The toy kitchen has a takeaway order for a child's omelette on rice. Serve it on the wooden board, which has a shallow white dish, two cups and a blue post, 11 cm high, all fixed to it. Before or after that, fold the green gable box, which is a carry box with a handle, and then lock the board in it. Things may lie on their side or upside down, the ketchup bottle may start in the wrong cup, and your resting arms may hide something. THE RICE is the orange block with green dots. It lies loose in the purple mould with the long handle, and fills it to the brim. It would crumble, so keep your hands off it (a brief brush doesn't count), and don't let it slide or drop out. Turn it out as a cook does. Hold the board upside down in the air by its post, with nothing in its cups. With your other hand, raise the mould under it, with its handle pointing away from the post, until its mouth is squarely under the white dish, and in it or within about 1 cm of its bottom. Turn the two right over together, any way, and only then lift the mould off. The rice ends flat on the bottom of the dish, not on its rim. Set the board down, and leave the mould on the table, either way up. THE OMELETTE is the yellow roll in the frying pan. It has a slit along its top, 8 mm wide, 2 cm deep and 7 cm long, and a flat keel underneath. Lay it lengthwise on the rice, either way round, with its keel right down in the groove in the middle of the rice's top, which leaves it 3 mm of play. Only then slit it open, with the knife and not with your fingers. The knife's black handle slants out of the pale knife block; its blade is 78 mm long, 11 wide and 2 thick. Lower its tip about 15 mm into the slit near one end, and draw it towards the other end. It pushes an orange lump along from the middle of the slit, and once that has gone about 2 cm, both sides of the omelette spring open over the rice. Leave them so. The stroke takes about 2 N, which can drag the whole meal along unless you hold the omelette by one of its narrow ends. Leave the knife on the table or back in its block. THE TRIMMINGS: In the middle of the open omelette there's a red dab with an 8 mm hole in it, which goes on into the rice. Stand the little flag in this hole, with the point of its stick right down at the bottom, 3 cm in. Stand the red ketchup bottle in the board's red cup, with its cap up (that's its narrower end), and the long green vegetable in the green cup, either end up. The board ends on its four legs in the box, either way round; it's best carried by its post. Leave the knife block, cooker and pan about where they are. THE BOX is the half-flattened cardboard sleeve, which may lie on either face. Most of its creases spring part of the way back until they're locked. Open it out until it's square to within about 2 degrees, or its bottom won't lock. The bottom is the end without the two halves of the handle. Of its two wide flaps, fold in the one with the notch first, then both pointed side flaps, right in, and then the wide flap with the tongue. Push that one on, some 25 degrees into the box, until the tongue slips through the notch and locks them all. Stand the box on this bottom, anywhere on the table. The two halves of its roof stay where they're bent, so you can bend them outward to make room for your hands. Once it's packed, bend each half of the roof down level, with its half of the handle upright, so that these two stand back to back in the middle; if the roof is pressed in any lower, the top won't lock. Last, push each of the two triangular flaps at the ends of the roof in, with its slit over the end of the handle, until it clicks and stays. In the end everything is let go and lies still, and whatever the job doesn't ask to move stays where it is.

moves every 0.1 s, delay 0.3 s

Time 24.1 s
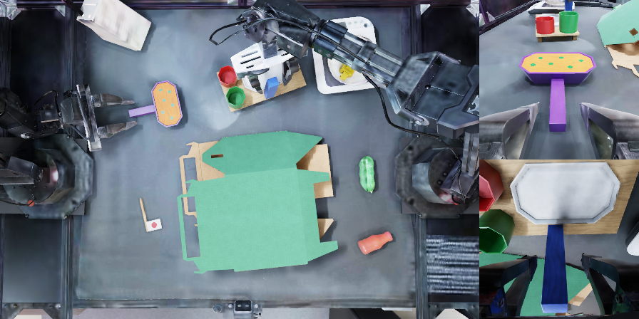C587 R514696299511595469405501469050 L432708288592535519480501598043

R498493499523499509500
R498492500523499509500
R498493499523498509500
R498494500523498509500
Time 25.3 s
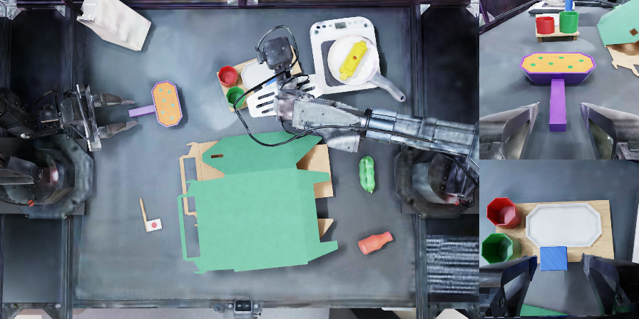C587 R514693300483586549404498471050 L432708288592535519480501598043

R497494498524496506500
R497496497523496506500
R498498498523496505500
R498500497524496504500
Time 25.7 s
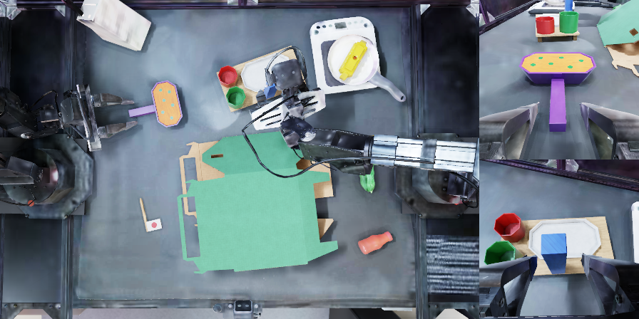C587 R514692300475568569405496470050 L432708288592535519480501598043

R498500497524497504500
R499501496524497504500
R499500496524497505500
R498500496516497502500
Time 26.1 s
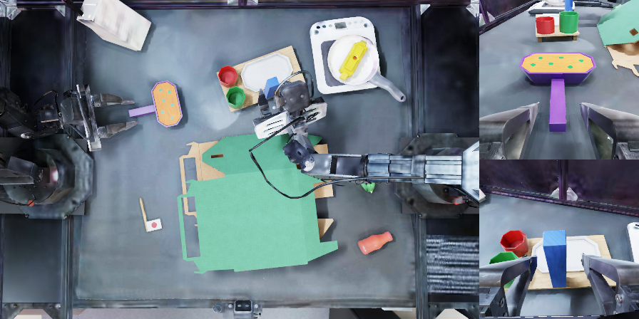C587 R513690300470545584405495469050 L432708288592535519480501598043

R498500496508497500500
R499502497503498499500
R499503497
R499503497
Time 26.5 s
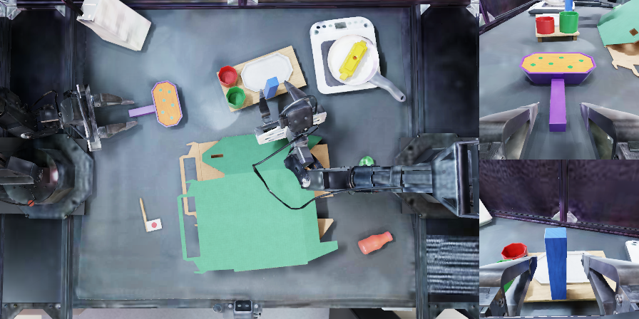C587 R513689300467527591406497467050 L432708288592535519480501598043

R499503497
R499502497
R500501498
hold
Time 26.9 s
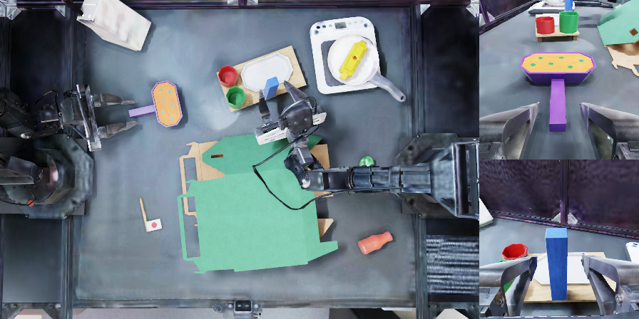C587 R513690299467526591406497466050 L432708288592535519480501598043

hold
hold
hold
R499502503 L512505502
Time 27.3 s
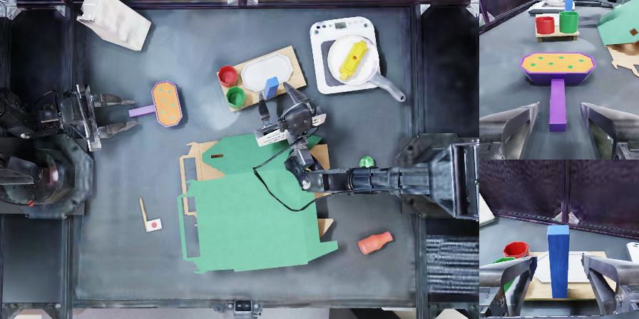C587 R513690299466526591406498466050 L432708288592535519480501598043

R498503507 L523509505
R498503508 L523509501
R499502508 L516507502
R500500508 L507504504
R499499506 L506504503
R499499505500502501460 L505504501
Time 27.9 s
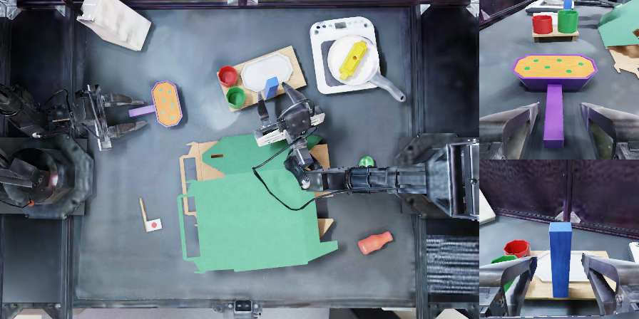C587 R513691299465526590407499464050 L437710289592536518480502598043

R500499505500502501460 L503505501
R499498504500502501464 L502505501
R498497504500501502479 L502505501
R498497504500501502479 L501506500
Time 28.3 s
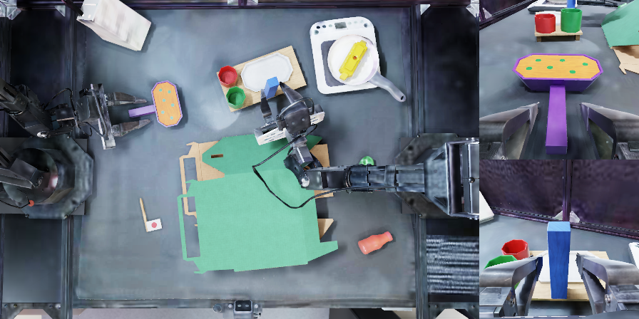C587 R513692300466526590406499465029 L439711289591536519478502598043

R499497503500501501479 L501507500
R499498501 L501506500
R498499500 L501506500
R499489500 L500506500
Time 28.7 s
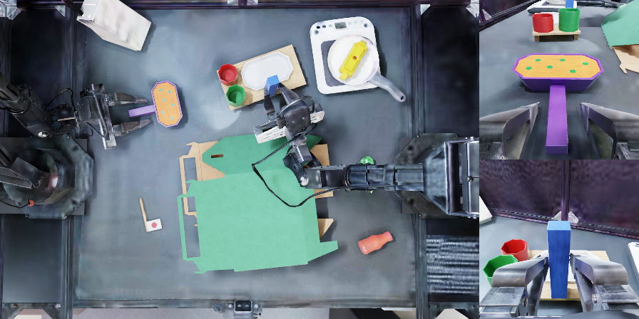C587 R513691301467525591406498466022 L439711290592534520479501598043

R500482500 L500506500
R501476500 L500506500
R500479500 L501506500
R500482500 L501506500
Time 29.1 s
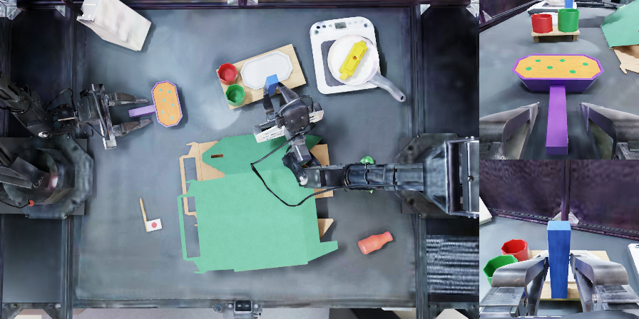C587 R513691301467526591406500466022 L439711290592534520479501598043

R500483500 L500506499
R499482500 L500506499
R499483500 L500506500
R499484500 L500506500
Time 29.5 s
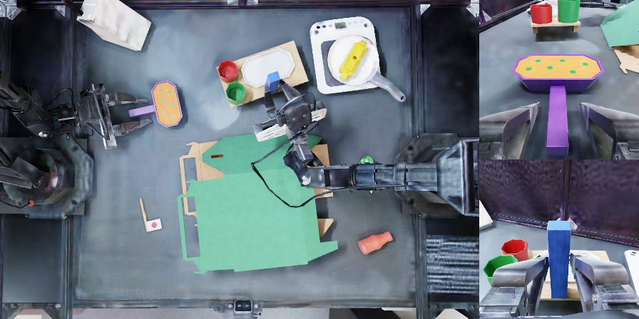C587 R513685301467526591406500466022 L439712290592534519479500598043

R499484500 L500506500
R500485500 L500506499
R500487500 L500506500
R499490500 L500505500
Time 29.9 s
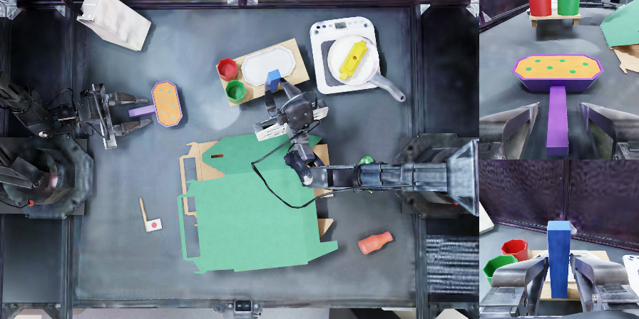C587 R513682301467526591406500466022 L439712290592533519479500598043

R499492500 L500505500
R499492500 L500506500
R499493500 L500506500
R499493500 L500505499
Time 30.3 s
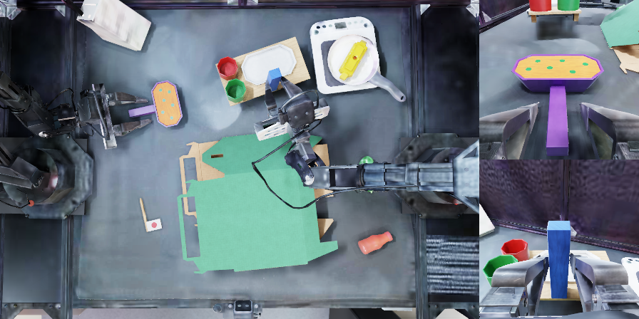C587 R513680301467526591406500466022 L439712290592533519479500598043

R499494500 L500505500
R500498500 L500505500
L500506499
L500506500
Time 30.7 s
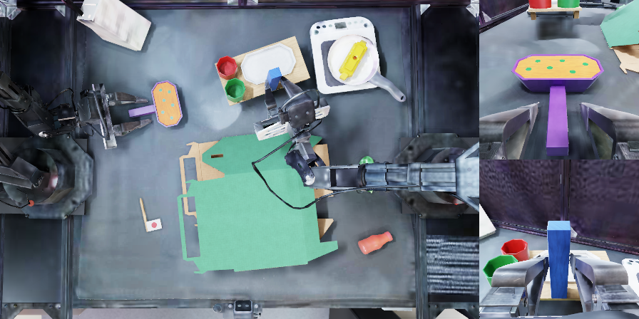C587 R513679301467526591406499466022 L439712290592533519479500598043

L500505499
L500505500
L500506499
L500506500
L500505500
L500502500
L500499500
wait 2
L500500500500500501460
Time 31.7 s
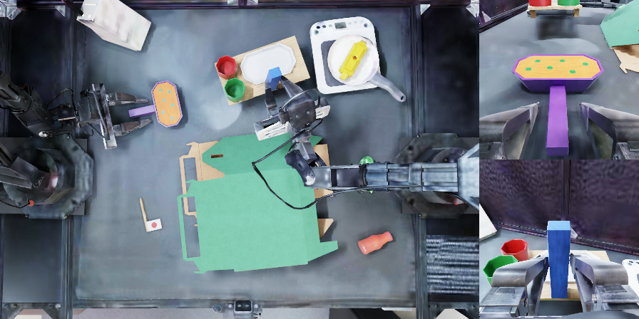C587 R513679301467526591406498466022 L439712290592534519479501598043

L500500500500500501460
L500500499500500501472
L501500498499501500483
L501500499499500500483
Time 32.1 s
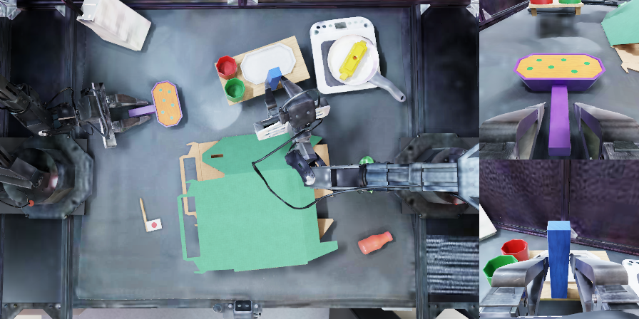C587 R513679301467526591406498466022 L439712290591536520479500598018

L501500499500500500483
L500488498
L500475498
L500465499
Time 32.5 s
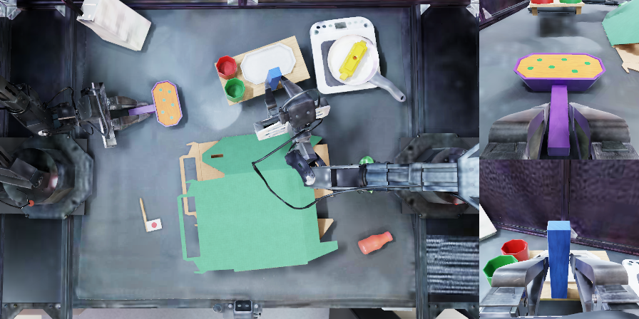C587 R513679301467526591406498466022 L439712290591536520479501598018

L500463500
L500476499
L500488500
L501496501
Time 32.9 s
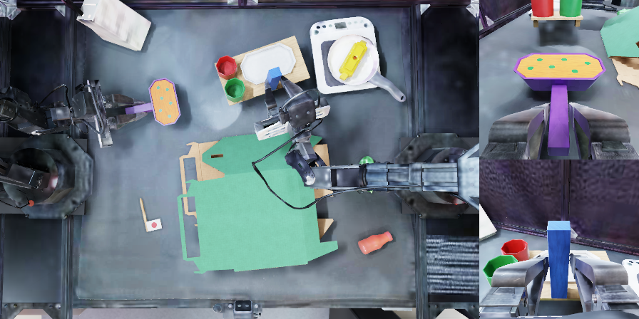C587 R513679301467526591406498466022 L439704290591537519478502598018

L501498502
L501498502
L501498502
L501498502
